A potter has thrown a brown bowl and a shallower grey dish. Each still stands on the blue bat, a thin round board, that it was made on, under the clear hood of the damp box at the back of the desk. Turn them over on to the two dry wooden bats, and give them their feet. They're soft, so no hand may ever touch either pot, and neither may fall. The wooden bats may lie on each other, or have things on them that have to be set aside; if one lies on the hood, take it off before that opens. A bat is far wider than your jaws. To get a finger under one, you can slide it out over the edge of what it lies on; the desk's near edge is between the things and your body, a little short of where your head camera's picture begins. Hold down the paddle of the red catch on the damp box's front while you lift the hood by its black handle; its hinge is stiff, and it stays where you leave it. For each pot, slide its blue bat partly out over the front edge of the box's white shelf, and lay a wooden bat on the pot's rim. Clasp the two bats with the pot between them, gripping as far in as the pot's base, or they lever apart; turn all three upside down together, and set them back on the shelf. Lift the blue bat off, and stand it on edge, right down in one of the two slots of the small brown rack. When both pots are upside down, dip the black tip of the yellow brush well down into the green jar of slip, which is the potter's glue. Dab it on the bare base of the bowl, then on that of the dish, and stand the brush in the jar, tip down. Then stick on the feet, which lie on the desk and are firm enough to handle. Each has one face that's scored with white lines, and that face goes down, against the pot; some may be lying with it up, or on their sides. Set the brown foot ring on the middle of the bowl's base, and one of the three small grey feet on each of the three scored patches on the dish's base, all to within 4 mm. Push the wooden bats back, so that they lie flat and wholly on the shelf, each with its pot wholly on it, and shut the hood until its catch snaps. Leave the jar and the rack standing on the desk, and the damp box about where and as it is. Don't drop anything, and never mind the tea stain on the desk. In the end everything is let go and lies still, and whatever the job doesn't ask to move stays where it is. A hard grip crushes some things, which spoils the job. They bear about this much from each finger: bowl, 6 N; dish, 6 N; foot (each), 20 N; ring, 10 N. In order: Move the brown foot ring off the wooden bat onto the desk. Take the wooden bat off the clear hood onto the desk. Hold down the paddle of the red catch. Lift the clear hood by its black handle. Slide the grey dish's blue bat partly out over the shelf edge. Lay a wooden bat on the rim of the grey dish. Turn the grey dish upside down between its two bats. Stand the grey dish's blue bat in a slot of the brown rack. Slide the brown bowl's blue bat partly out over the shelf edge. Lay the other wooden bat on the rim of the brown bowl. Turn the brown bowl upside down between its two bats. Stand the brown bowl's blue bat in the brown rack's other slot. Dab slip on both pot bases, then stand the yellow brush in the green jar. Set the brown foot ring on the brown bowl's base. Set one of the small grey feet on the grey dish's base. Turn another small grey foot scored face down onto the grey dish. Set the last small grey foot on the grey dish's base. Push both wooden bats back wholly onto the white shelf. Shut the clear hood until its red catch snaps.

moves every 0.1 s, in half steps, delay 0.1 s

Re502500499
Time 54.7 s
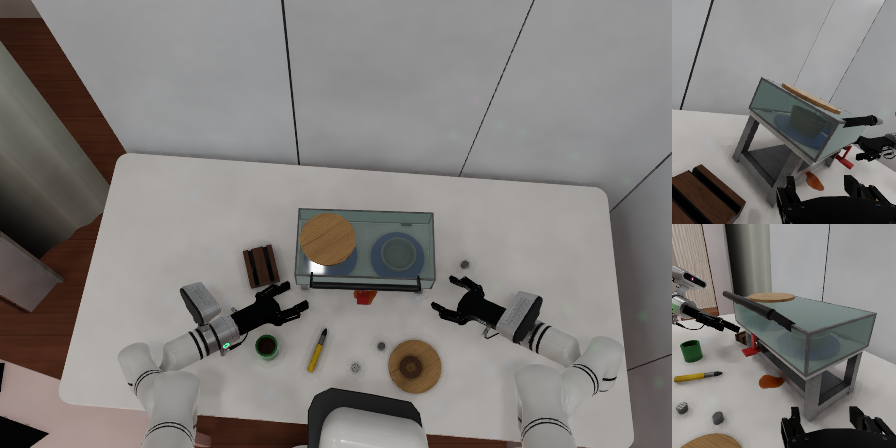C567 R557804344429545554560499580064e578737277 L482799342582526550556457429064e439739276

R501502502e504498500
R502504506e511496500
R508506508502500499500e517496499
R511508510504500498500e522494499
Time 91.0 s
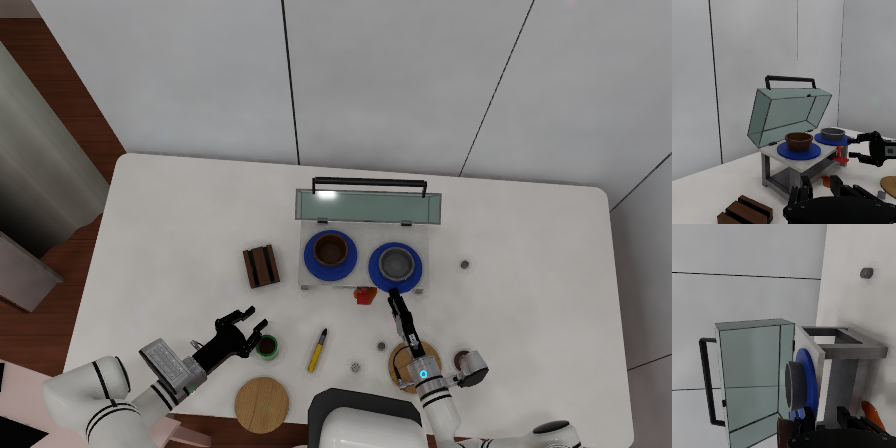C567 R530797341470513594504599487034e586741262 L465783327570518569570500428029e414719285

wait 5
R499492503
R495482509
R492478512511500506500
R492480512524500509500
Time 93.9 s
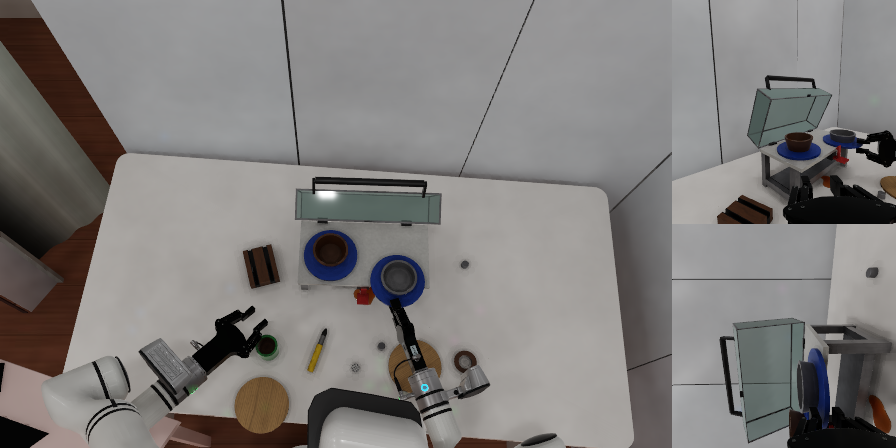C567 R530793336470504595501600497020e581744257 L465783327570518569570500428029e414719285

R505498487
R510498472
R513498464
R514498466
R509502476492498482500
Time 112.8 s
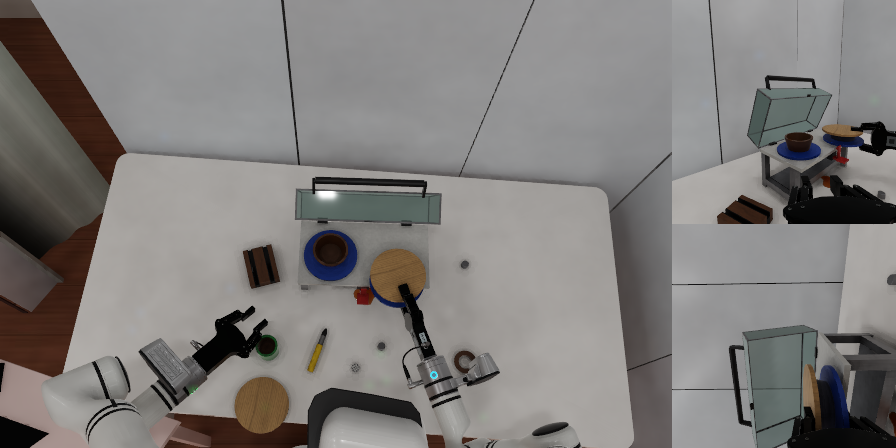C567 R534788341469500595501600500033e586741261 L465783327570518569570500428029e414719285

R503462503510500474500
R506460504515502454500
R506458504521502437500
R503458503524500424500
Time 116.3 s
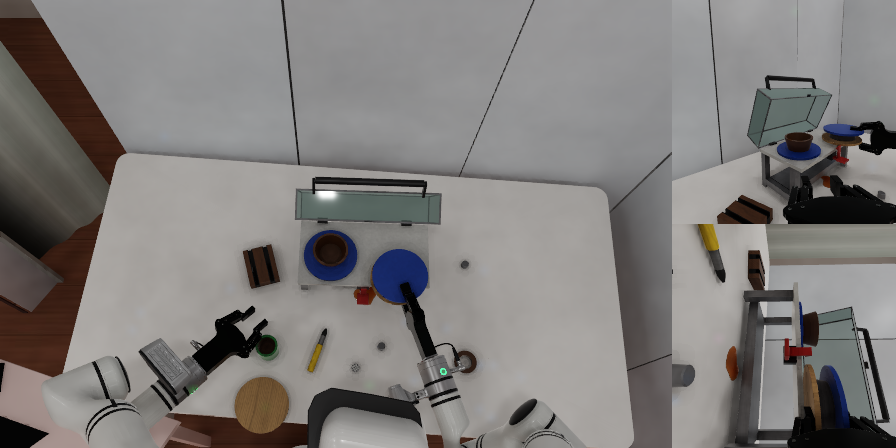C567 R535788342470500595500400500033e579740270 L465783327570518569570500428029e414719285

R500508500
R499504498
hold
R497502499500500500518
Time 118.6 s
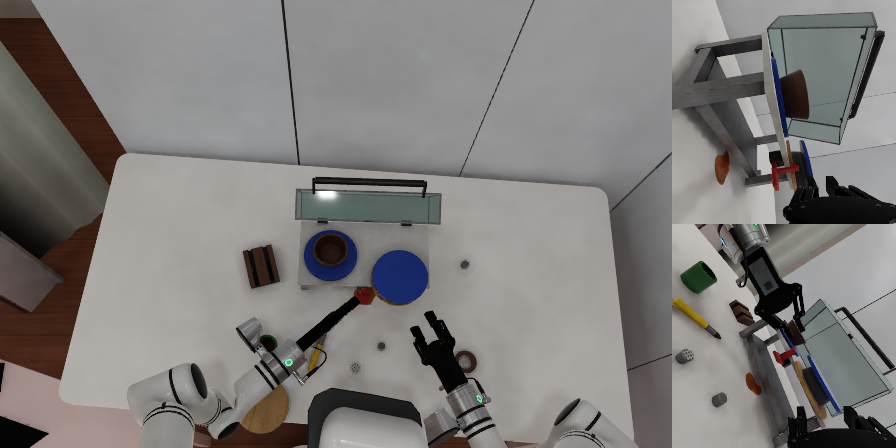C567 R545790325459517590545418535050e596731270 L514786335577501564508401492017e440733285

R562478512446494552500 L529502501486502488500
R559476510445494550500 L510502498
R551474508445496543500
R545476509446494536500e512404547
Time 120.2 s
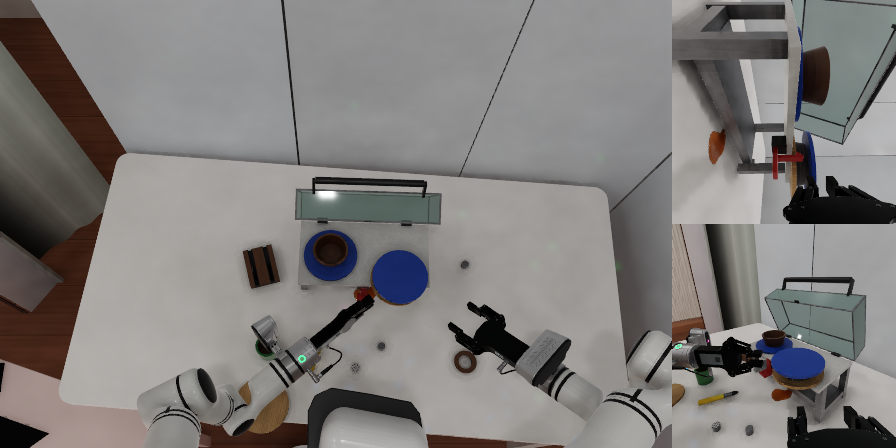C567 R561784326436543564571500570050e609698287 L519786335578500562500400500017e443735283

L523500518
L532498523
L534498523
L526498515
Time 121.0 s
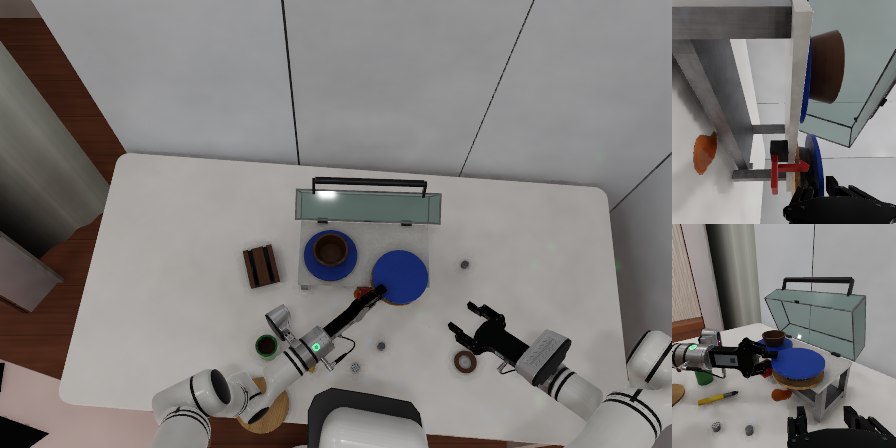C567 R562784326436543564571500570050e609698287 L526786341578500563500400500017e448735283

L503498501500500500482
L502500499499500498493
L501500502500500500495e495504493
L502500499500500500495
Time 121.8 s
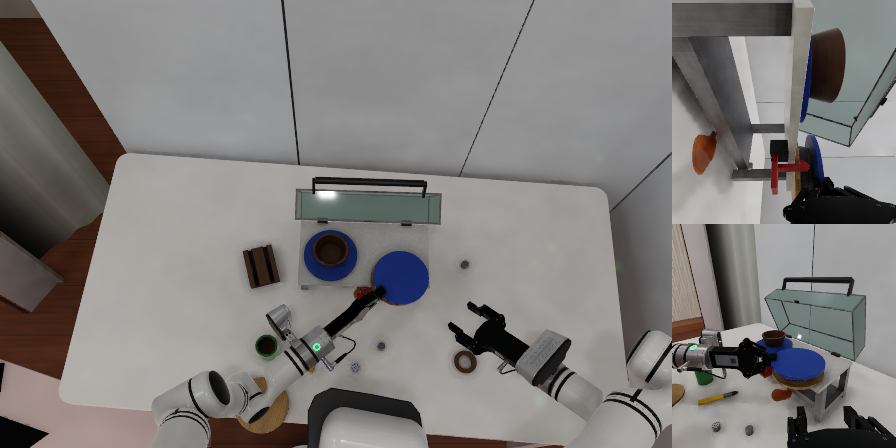C567 R562784326436543564571500570050e609698287 L526786341578500562500400500006e448736282

hold
hold
hold
hold
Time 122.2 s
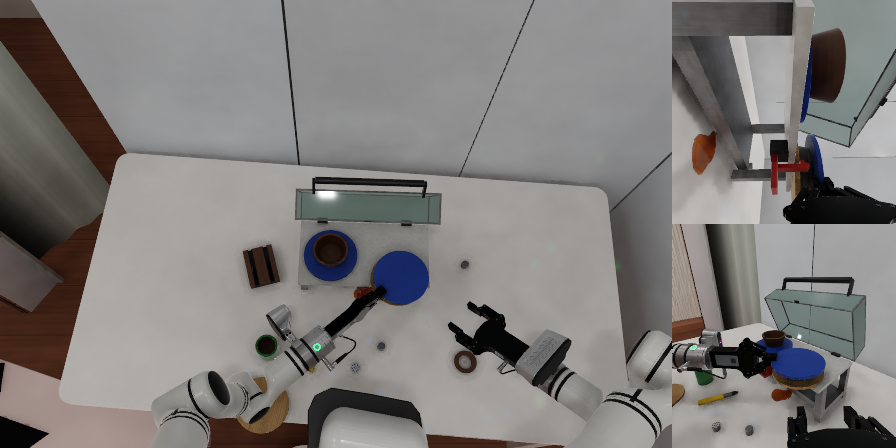C567 R562784326436543564571500570050e609698287 L526786341578500562500400500006e448736282

L500486500
L500472500
L495464504
L494464507
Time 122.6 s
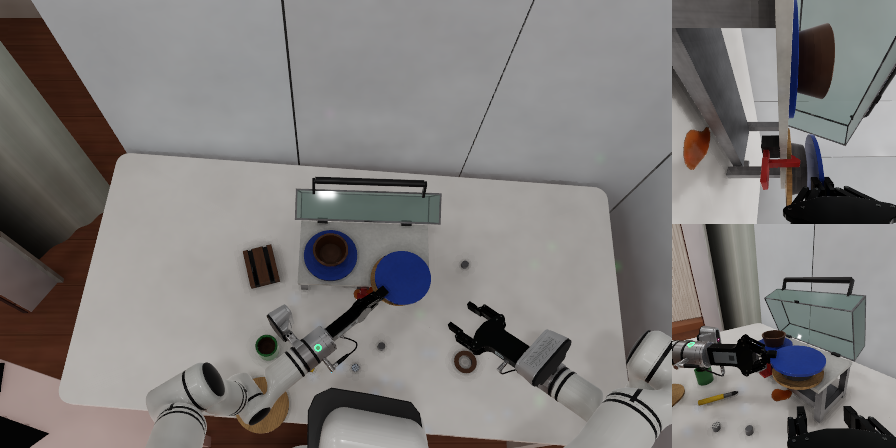C567 R562784326436543564571500570050e609698287 L527783340578500562500400501006e445733285

L476456504507494510495
L457450501513490520495
L424450505512488523495
L399450504510486524495
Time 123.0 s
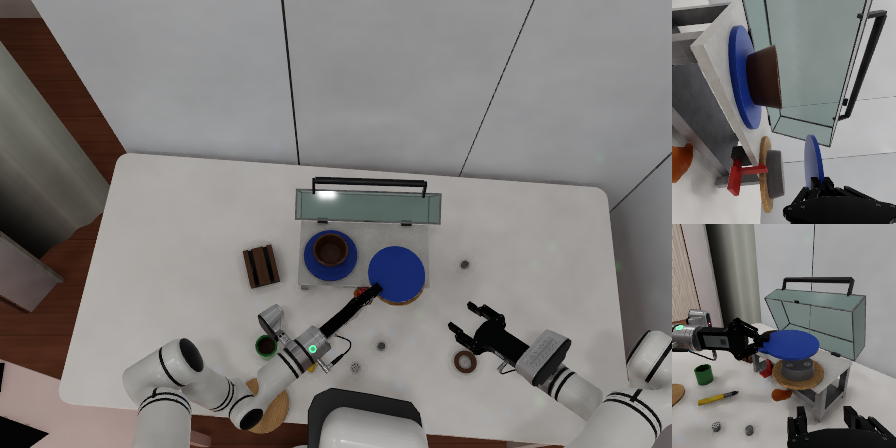C567 R562784326436543564571500570050e609698287 L523776339576503565508400495006e439726292

L387456505507484525495
L385462506504486524495
L384472509503486527495
L383476511504486529495
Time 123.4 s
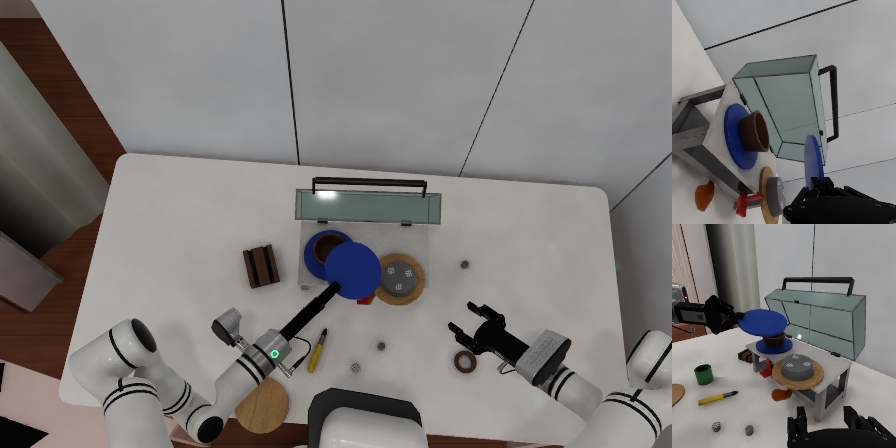C567 R562784326436543564571500570050e609698287 L500767338568514572529405492006e423711296

L383488516500484530495e467430510
L383498522497482534495e479430511
L395512530495484539495
L398532535492484543495
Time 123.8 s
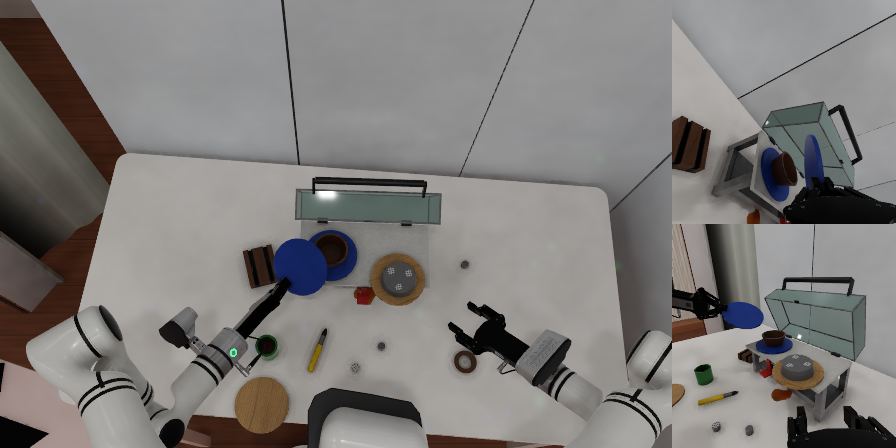C567 R561784326436543564571500570050e609698287 L479766339556528578548412497006e416699298

L416556543489482544495
L434572548487484545495
L461578547486488539495
L475580548486488534495e575504533
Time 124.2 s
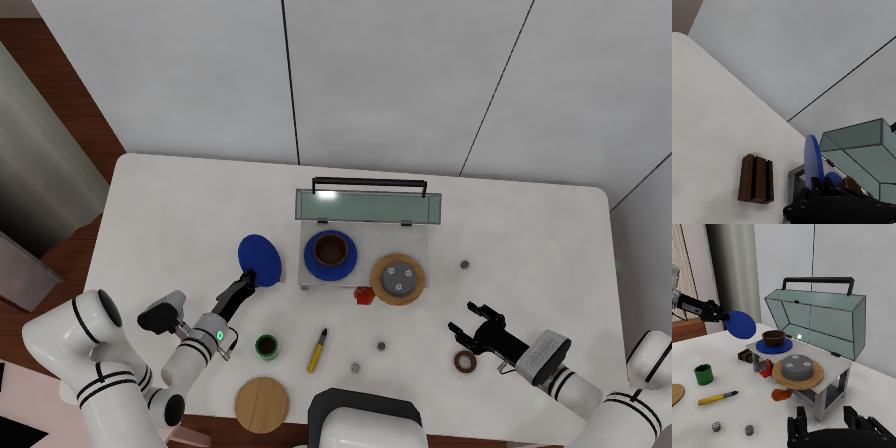C567 R561784326436543564571500570050e609698287 L459780349531552580575435513006e419691301

L491564534489492524495e566508526
L501544523492498517495
L503522512497500508495
L502504504
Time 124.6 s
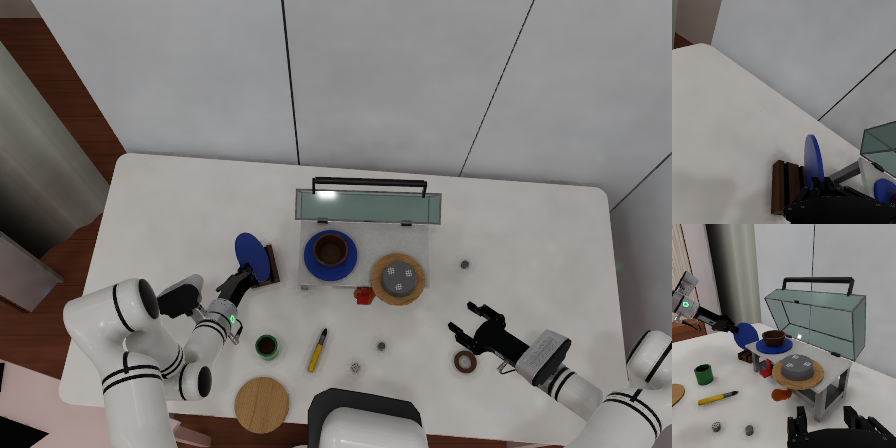C567 R561784326436543564571500570050e609698287 L456792355518561577583449521006e429692306

hold
hold
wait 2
L501504502
L500510500
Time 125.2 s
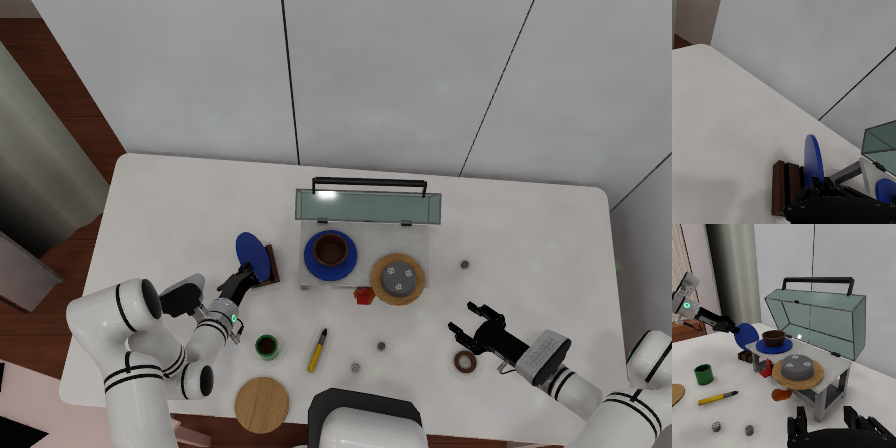C567 R561784326436543564571500570050e609698287 L456792355517561577584450521006e430693306

L497516499
L499520498
L502514499498498501495
L504508498497498503495
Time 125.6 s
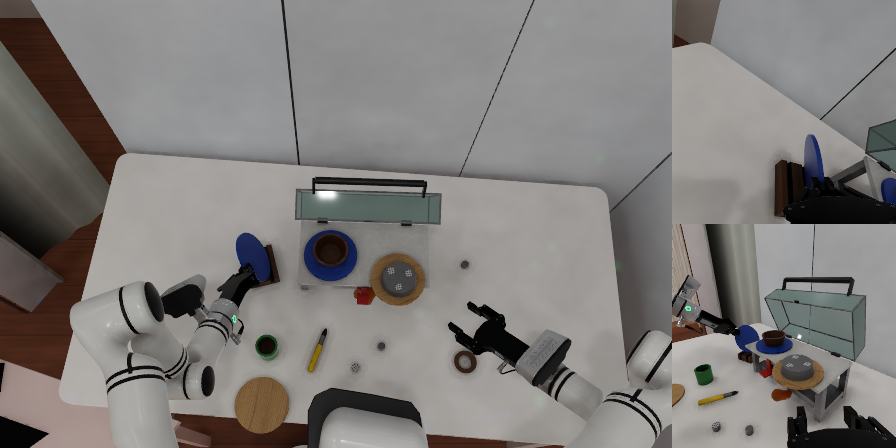C567 R561784326436543564571500570050e609698287 L456794356517561578584450521006e431695305

L512500502496500517495
L521496504492500527495
L530494504489500531495
L532494504491500534495
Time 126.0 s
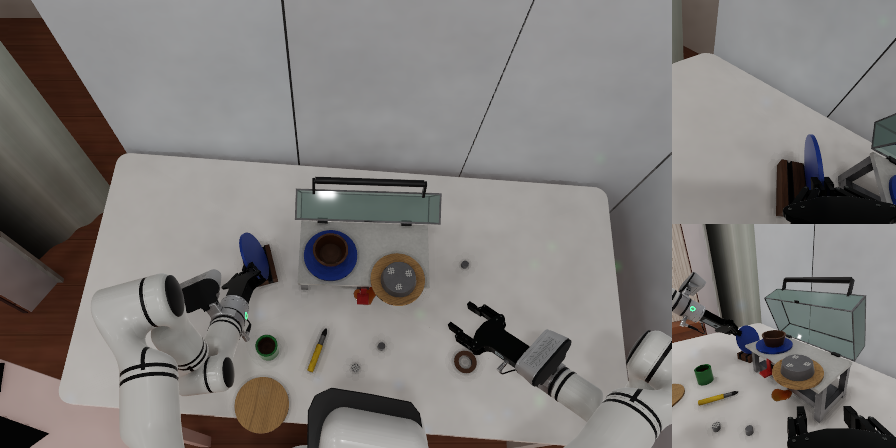C567 R561784326436543564571500570050e609698287 L457795356509565576589461523006e438692308

L532500504491500534495
L533504505490502533495
L528506505491502525495
L526506504493500520495
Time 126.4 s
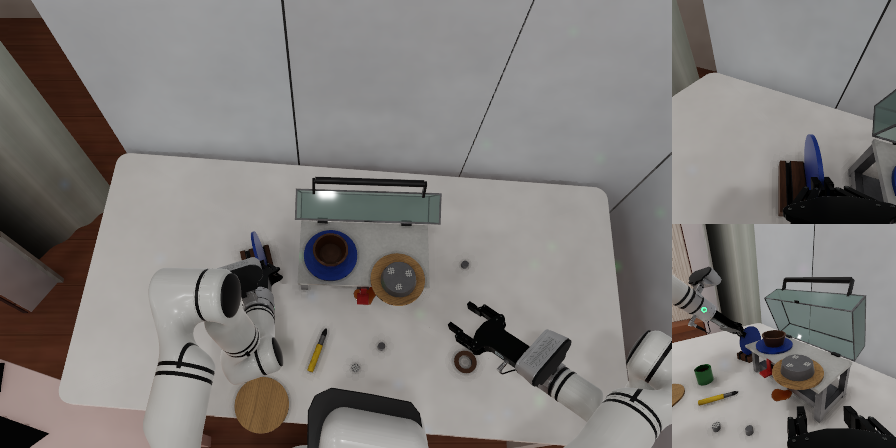C567 R561784326436543564571500570050e609698287 L463795357490570570596489525006e459686308

L519510503496500515495e559502485
L516512502498500510495e545508487
L510508498
L506502498
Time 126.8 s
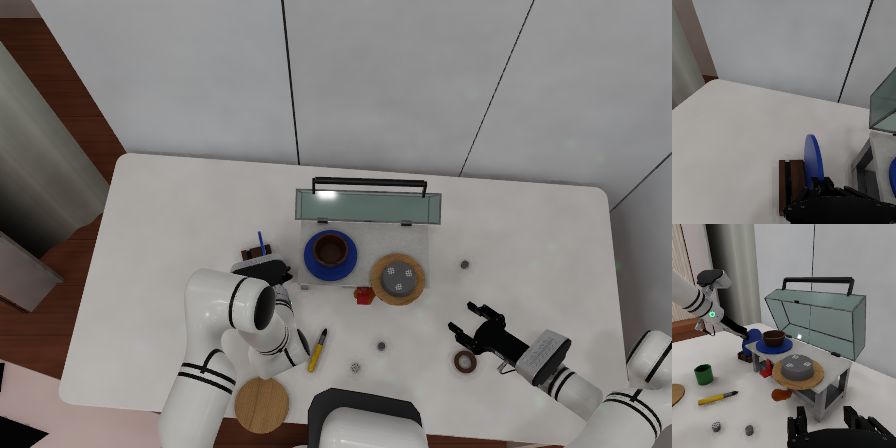C567 R561784326436543564571500570050e609698287 L466797358482571568597500525006e469686306

hold
hold
L502500499500500500515
L500500500500500500515
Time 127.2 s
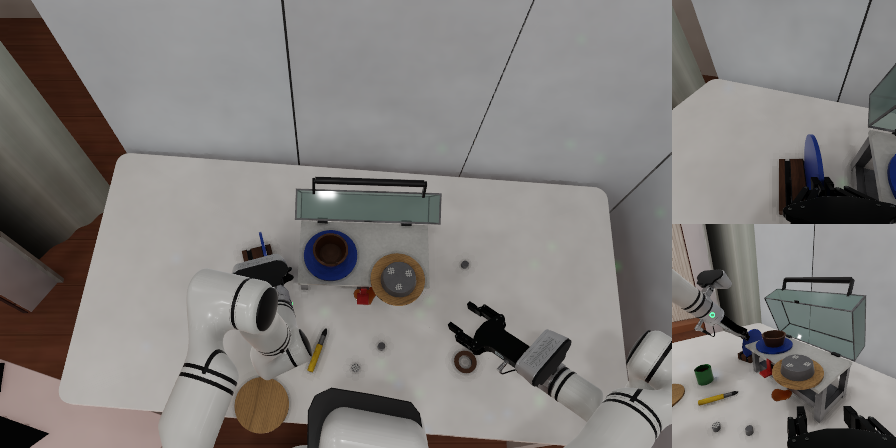C567 R561784326436543564571500570050e609698287 L466797358482571568597500525007e469686306

L500500500500500500511
hold
L502490490
L506478478
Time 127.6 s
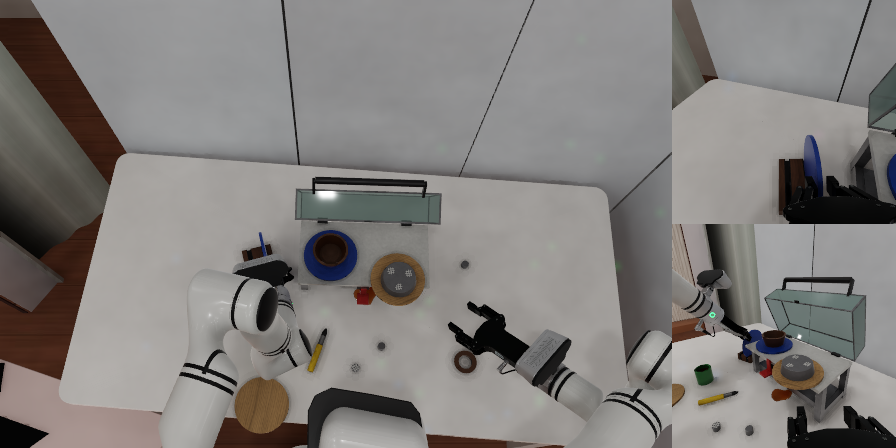C567 R561784326436543564571500570050e609698287 L466797357482571568597500525019e470686306

L507472475
L504470479
L505478482505500482500
L507484486510502463500
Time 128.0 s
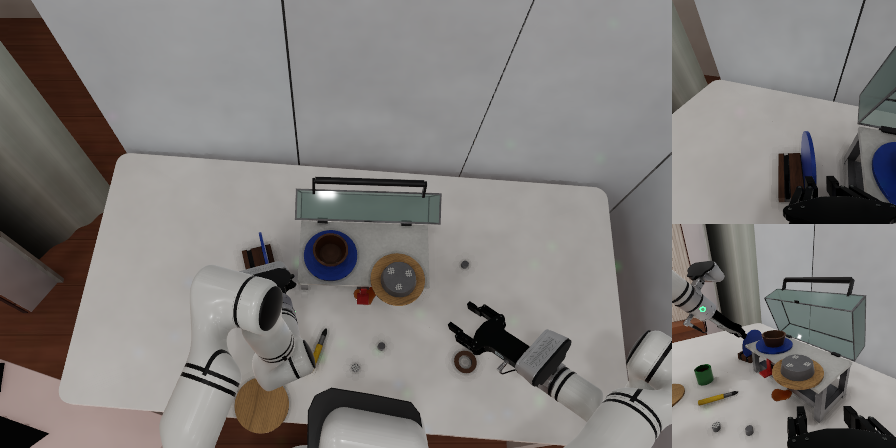C567 R561784326436543564571500570050e609698287 L468792352485571569597497525019e469683306

L508494477510504448511
L514498468510502437511
L520502461506502434507
L526504460505502435500e401572488
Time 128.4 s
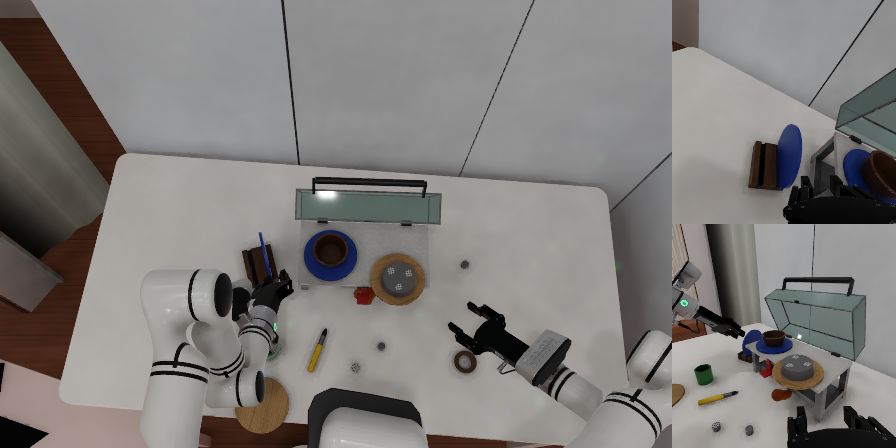C567 R561784326436543564571500570050e609698287 L472789349510566574590463521029e455688309

L531508465504504433500e418578477
L539510468504506433500
L545512474505508435500
L550514480505508435500
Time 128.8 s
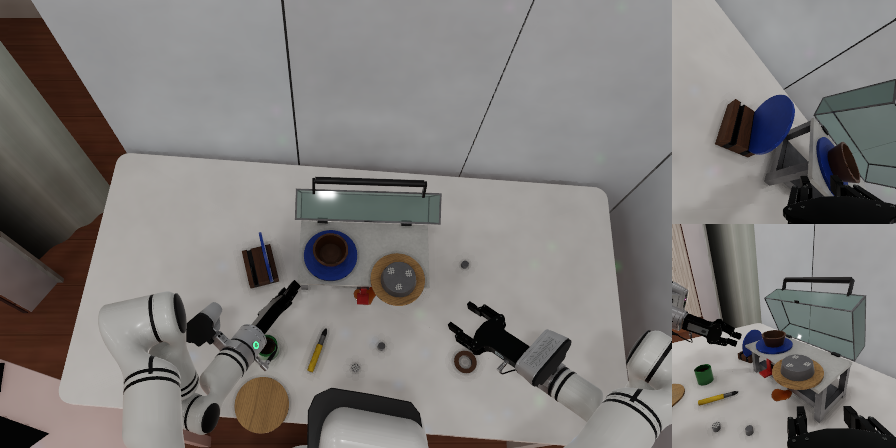C567 R561784326436543564571500570050e609698287 L480790342546547576556419516030e436705303

L553518492503512442500
L556522500503516446500
L545518504504514459500
L536518502502510473500
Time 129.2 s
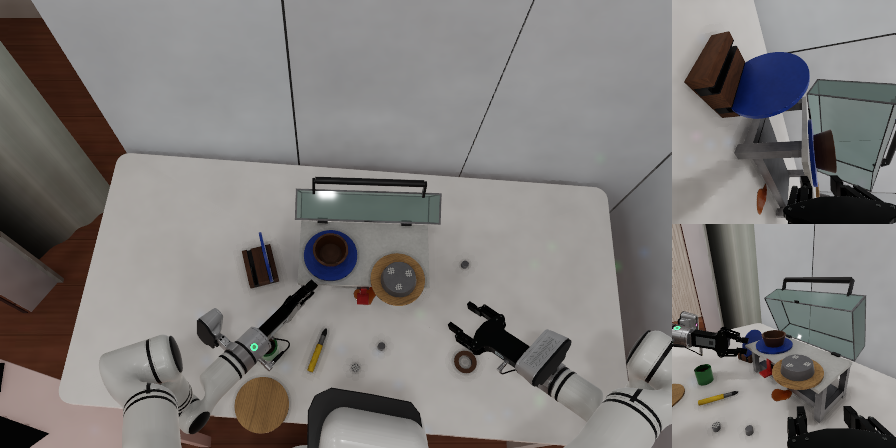C567 R561784326436543564571500570050e609698287 L490791343565522573521403511030e432722293

L519512498501506487500
L508508494
L502504495
L500502496
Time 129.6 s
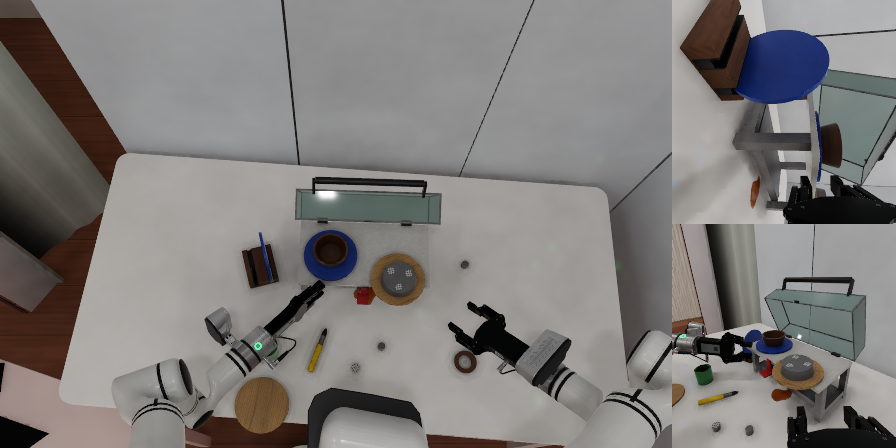C567 R561784326436543564571500570050e609698287 L494794344571513569510401509030e435730286

hold
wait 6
L515502515
L531504530
L532502530
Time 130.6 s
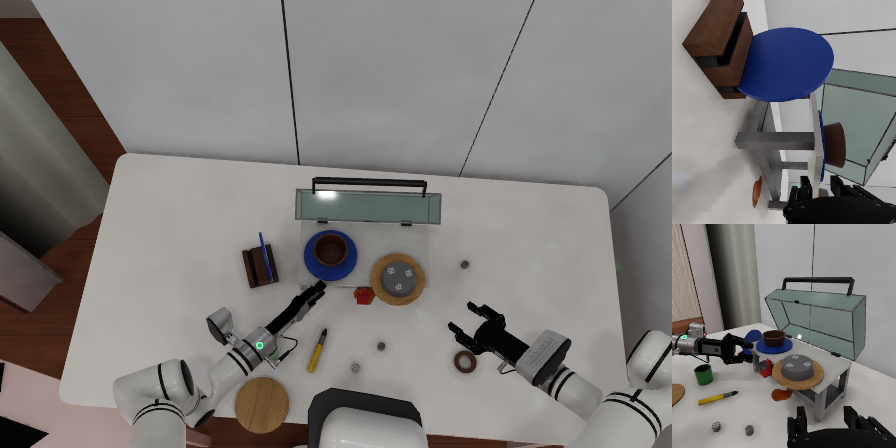C567 R561784326436543564571500570050e609698287 L496794345571514569510401510030e436731286

L525500522
L514508513
L508514508
L504516498
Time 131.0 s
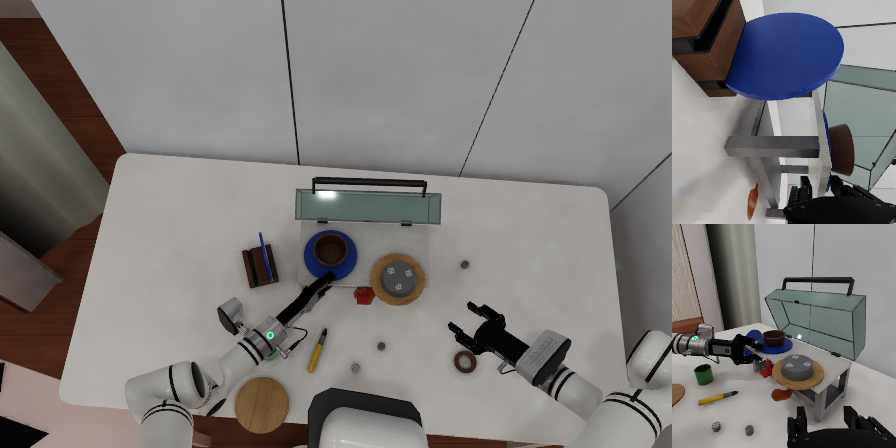C567 R561784326436543564571500570050e609698287 L500795349571513569510401509030e439732285

L503512497
L503512497
L502510495
L501510487
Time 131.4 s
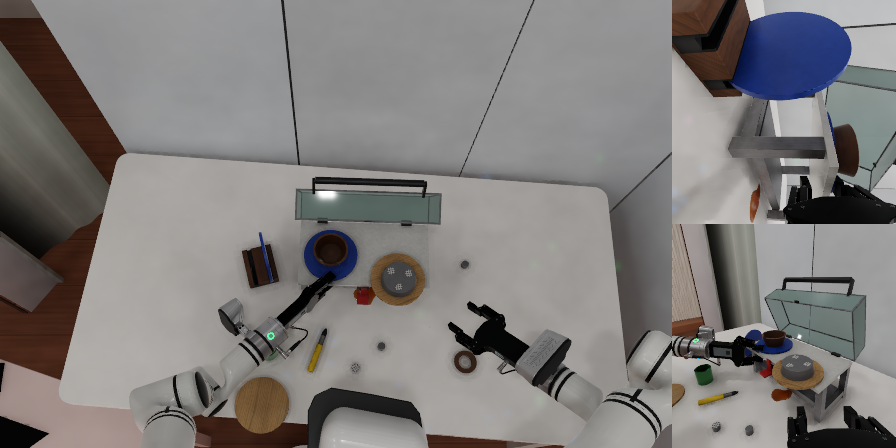C567 R561784326436543564571500570050e609698287 L500796350571512570509401508031e440735282

L500510480
L500508476
L499508472
L498506475
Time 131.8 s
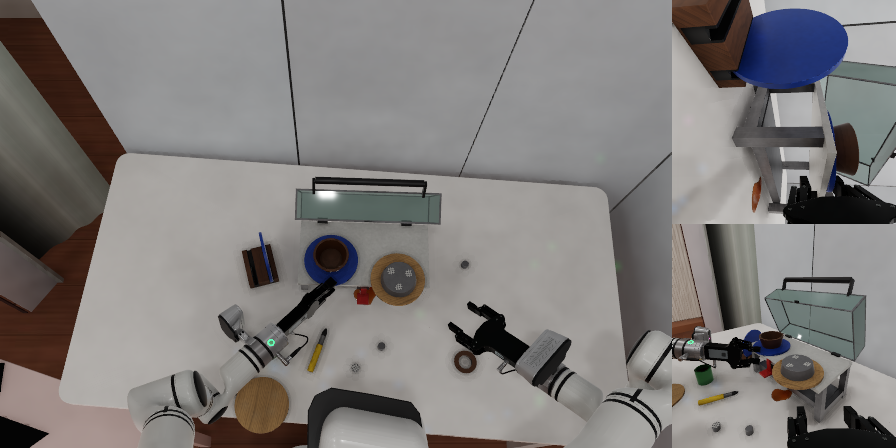C567 R561784326436543564571500570050e609698287 L500796346571512570509401508032e440734283

L499504477
L499504487e484494503
L499504498e487496501
L497506497
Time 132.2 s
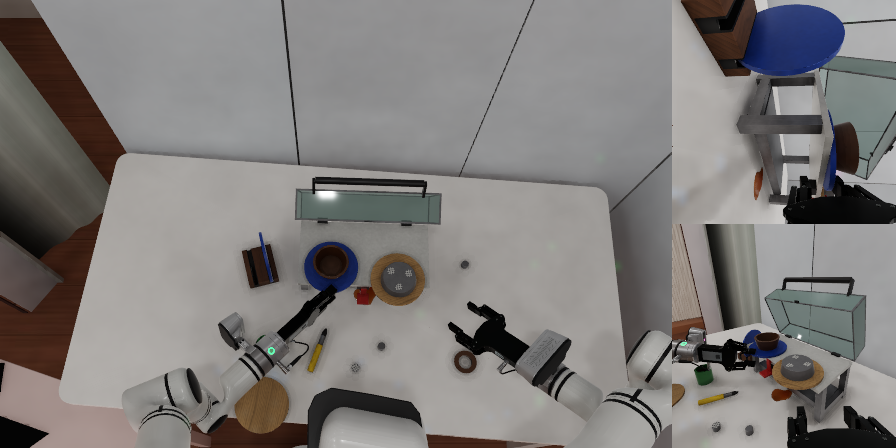C567 R561784326436543564571500570050e609698287 L500796342571513569509401509031e438734283

L497504499
L497504499
L498504501
L498504501
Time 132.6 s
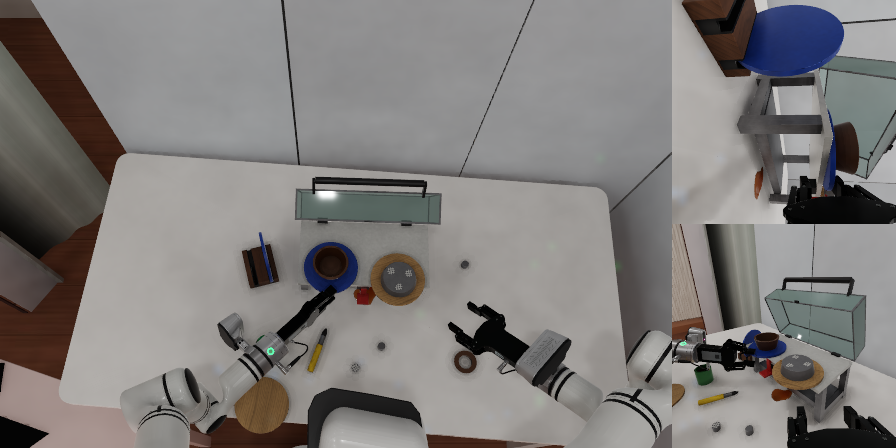C567 R561784326436543564571500570050e609698287 L500796342571513569509401509031e437733283

L498504501
L498504501
L501494502
L504484500
L505480502508500492500
L507476506518500481500
L509488496512500488474
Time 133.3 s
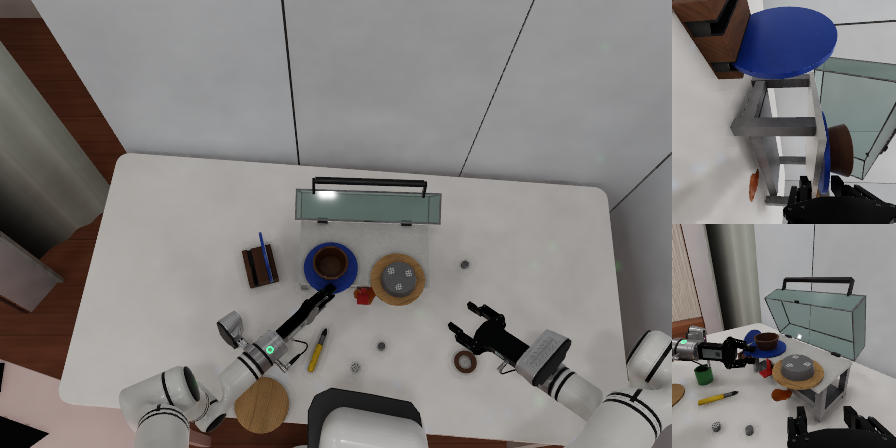C567 R561784326436543564571500570050e609698287 L500794343571509570506400506031e437734283

L512494488505500496475
L506492498501500497486
hold
L501498497
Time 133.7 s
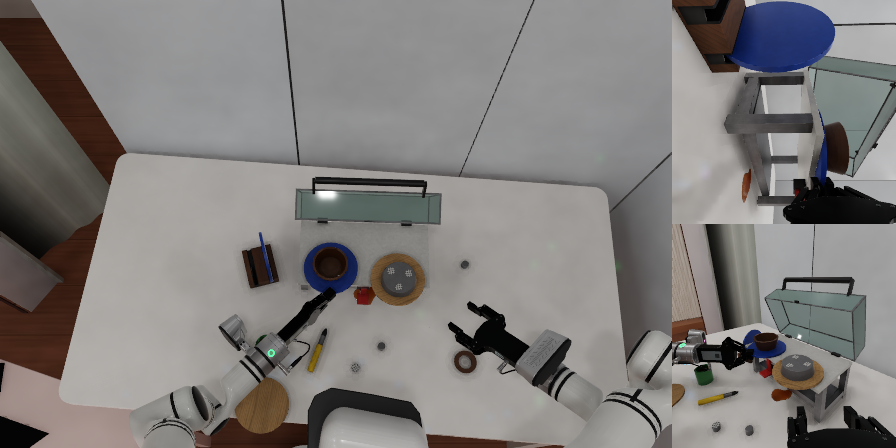C567 R561784326436543564571500570050e609698287 L501793342571504570503400503006e440738277

L502498495
L502498488
L499498483
L497498482500500500506
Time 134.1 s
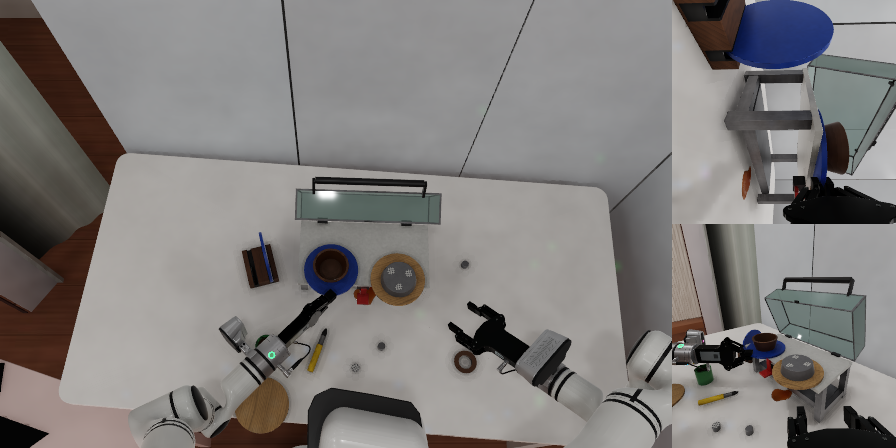C567 R561784326436543564571500570050e609698287 L501793341571504570503400503006e439738277

L497500482
L497500484e487504490
L497500484e487504490
L497502488
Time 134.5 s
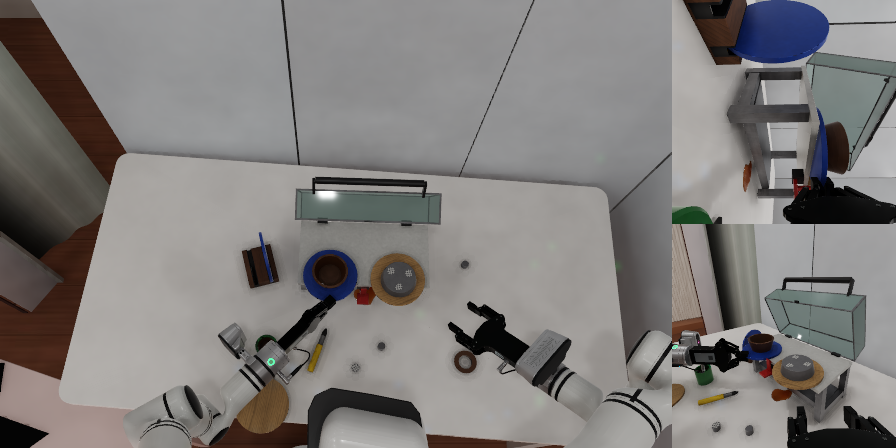C567 R561784326436543564571500570050e609698287 L501793338571504570503400502006e437738277

L498500496
L499500498500500500514
L499498498500500500514
L500496500501500497510
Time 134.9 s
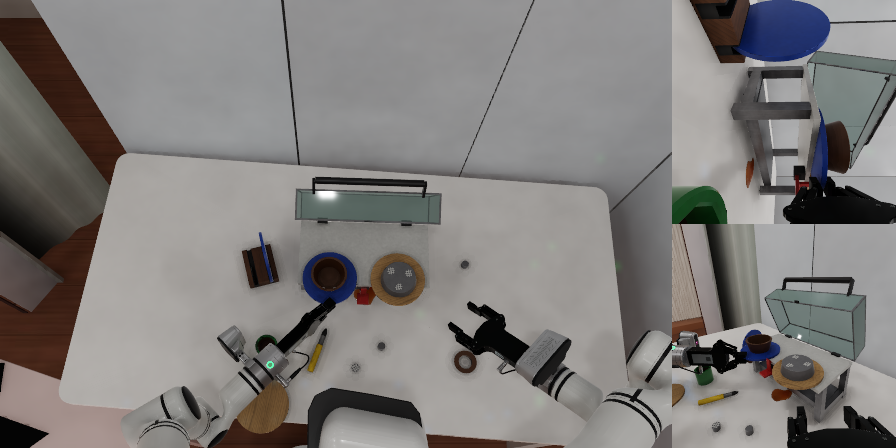C567 R561784326436543564571500570050e609698287 L500794336571504570503400503014e437738276

L501496502
L501498497
hold
hold
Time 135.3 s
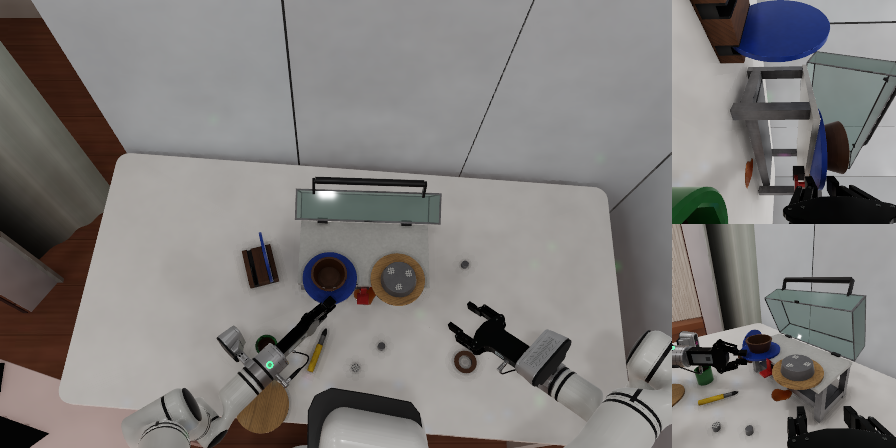C567 R561784326436543564571500570050e609698287 L500793337571503570502400503020e437738275

hold
hold
hold
hold
